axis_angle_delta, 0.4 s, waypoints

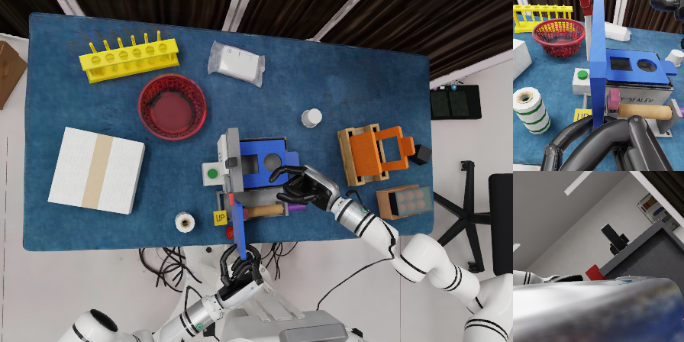R 359 30 246, 5 96 27, 75 15 -65, 36, tips -12 95 122, -29 125 146, -26 72 85, -38 80 64, -56 81 57. L 229 92 148, 86 5 -51, 11 -99 8, 8, tips 19 99 104, 47 114 133, 41 79 83, 54 82 67, 68 86 54. Camera 348 258 949, 6 -25 -97, 0 -97 25

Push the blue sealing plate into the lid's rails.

right position: 2.8 3.8 3.0; rotation: -0.44 -0.89 0.10 26.2; gripper: 4.3; thumb: 0.0 0.0 0.0; index: 0.0 -0.1 0.0
left position: 0.0 0.0 0.0; gripper: 0.0; index: 0.0 0.0 0.0; middle: 0.0 0.0 0.0
